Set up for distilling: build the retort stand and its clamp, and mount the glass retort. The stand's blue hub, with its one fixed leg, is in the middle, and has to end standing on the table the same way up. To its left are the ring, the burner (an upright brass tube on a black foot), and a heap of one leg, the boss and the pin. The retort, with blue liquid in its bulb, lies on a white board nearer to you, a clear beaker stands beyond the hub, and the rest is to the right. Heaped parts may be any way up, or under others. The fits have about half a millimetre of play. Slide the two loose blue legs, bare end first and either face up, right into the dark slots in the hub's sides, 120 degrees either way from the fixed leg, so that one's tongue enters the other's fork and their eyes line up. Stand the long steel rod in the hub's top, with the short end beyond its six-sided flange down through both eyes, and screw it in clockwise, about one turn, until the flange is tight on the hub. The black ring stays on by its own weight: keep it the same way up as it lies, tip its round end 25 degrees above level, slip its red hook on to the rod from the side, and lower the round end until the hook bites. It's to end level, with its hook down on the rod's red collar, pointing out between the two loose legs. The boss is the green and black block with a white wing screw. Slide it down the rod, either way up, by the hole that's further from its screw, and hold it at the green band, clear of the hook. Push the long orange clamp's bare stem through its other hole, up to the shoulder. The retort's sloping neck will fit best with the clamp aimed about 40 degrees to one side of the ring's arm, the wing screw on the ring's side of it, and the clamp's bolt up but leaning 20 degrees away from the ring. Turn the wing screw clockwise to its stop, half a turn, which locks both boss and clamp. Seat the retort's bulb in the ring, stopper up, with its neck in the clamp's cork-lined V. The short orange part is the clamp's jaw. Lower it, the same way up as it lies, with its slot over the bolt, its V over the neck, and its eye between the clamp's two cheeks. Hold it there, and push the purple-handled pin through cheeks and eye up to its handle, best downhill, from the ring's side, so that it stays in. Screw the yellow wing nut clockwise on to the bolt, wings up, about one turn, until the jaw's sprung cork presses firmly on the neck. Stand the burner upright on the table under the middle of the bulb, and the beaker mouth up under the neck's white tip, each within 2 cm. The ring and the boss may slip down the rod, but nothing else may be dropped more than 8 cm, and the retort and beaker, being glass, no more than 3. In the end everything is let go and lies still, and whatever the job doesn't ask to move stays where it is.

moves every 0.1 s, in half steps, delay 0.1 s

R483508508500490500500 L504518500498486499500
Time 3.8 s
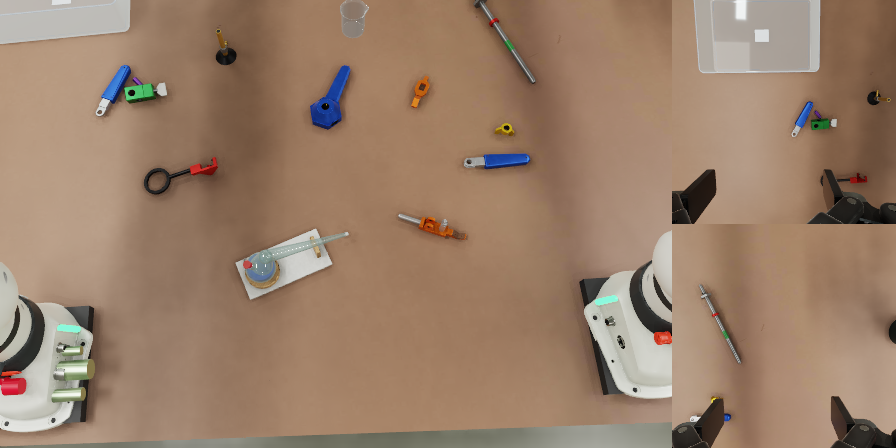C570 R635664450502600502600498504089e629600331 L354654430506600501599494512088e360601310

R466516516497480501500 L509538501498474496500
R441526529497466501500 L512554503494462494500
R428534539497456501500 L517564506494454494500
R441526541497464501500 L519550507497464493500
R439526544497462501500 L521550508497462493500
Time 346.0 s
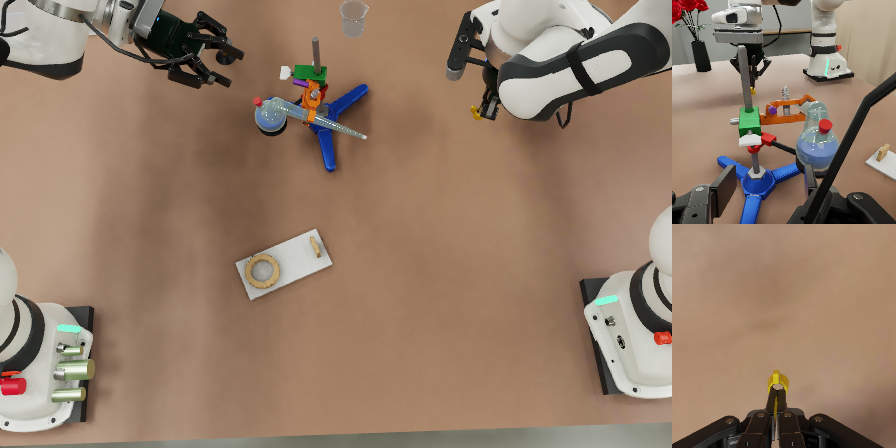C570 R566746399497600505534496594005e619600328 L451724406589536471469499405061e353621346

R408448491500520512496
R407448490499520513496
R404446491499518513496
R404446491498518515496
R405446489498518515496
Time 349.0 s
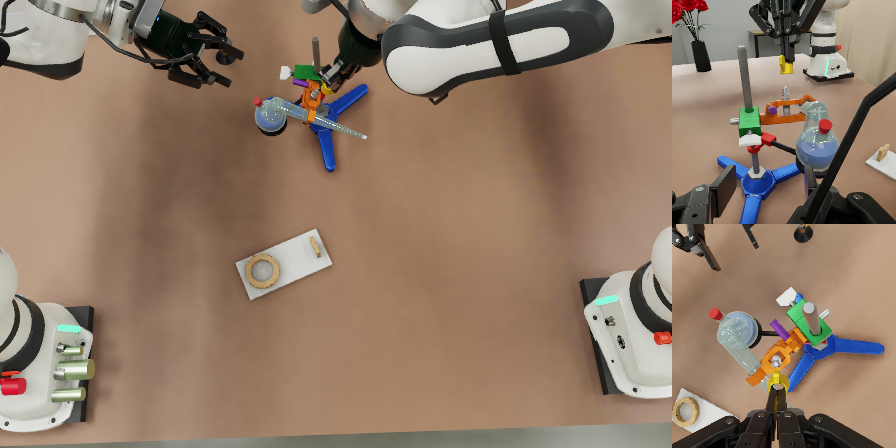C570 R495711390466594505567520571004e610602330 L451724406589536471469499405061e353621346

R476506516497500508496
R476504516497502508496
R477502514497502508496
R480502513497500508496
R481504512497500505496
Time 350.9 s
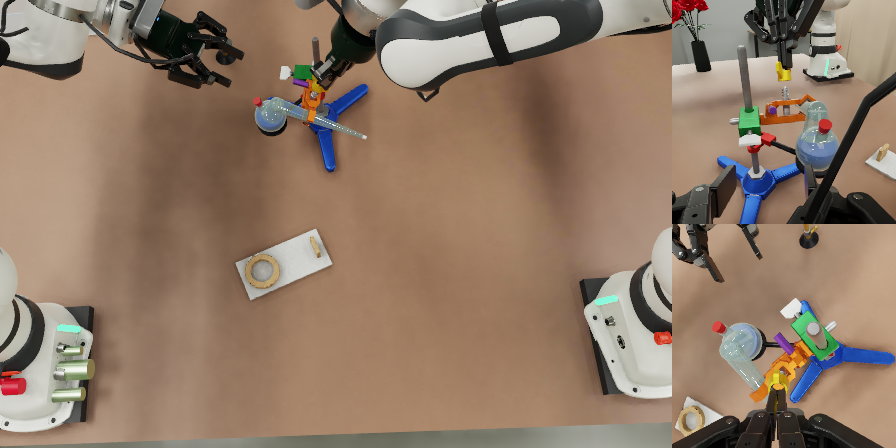C570 R491712392462593504566524571004e610604335 L451724406589536471469499405061e353621346

R503504499
R503506499
R503508499
R500510500
R500512500
R498512499502502501496
R497514498
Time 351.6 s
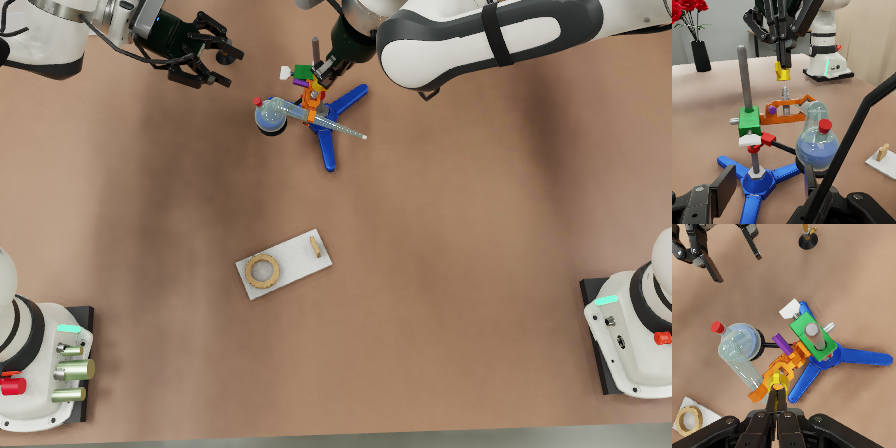C570 R492712392463593504566523571004e610604335 L451724406589536471469499405061e353621346

R495514497
R497516498
R495516497
R494516498
R494516498
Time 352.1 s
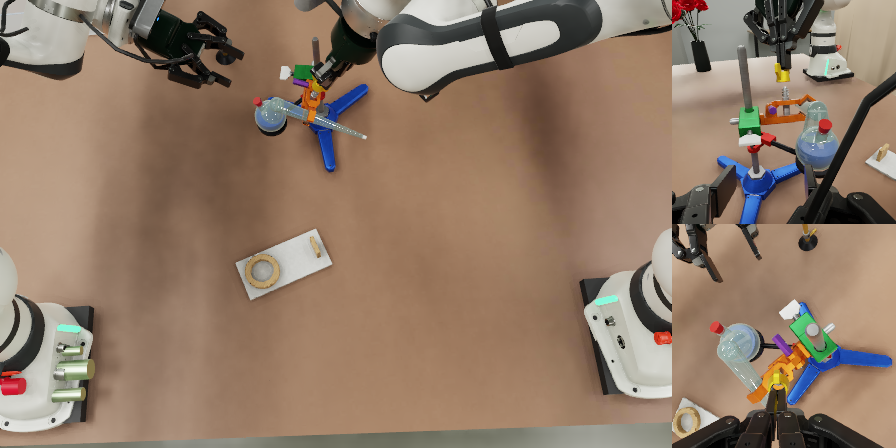C570 R492712393463593505566522572004e609604335 L451724406589536471469499405061e353621346

R494516498
R494516498
R494516498
R495514497
R495508497
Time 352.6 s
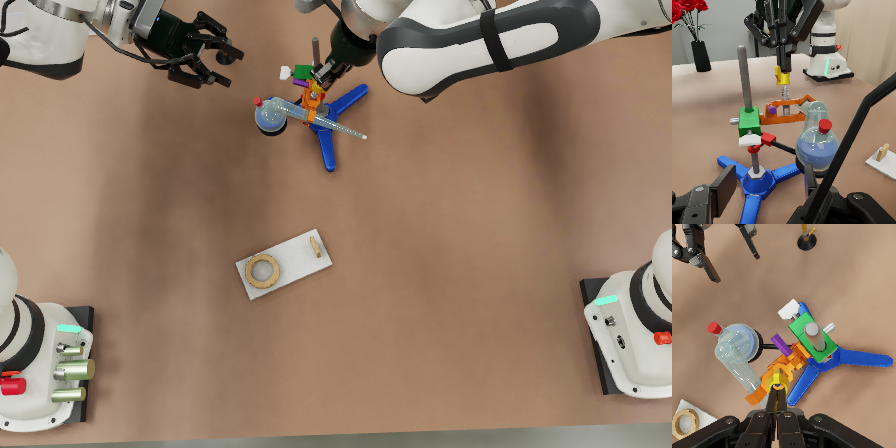C570 R491714392463593505566523571004e609605336 L451724406589536471469499405061e353621346

R497504498
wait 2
R501496503
R501496503
R501496503
R502496501
R500496500
R500496500
R500496500
R500496500501502498496
R500498500
R500500500498504499496
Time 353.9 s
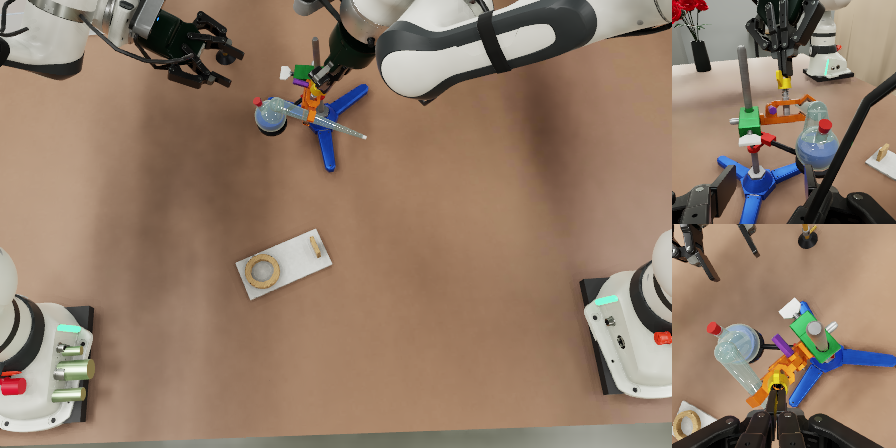C570 R491715392462592505567524571004e609605337 L451724406589536471469499405061e353621346

hold
hold
R503502499
R501502498493516500496
R501502498488530500496
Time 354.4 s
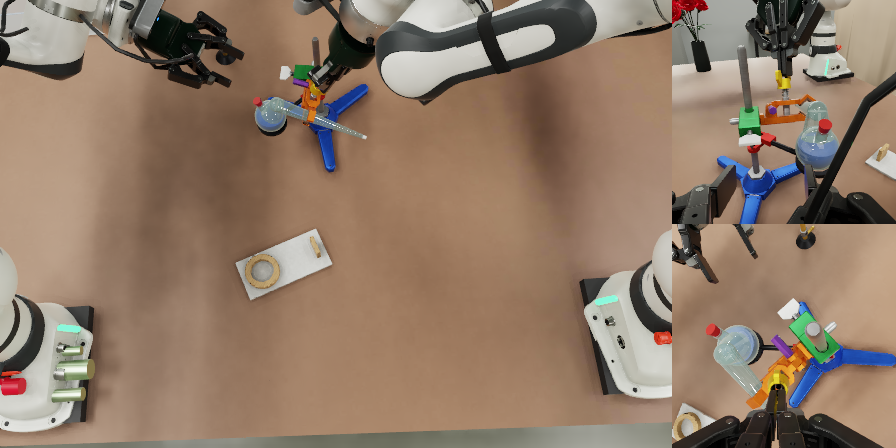C570 R491715392462592505568524569004e609605337 L451724406589536471469499405061e353621346

R502502497494512498496
R502502497503488499496
R502502497504484498496
R502502497503486499496
R502502497501490498496
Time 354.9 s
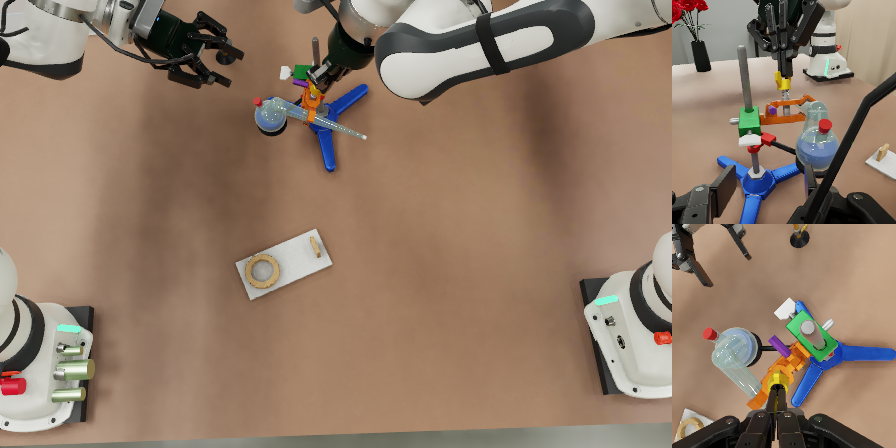C570 R490715392463593506571524566004e608605337 L451724406589536471469499405061e353621346

R502502497501492498496
R502502497
R502502497
R502502497
R502502497
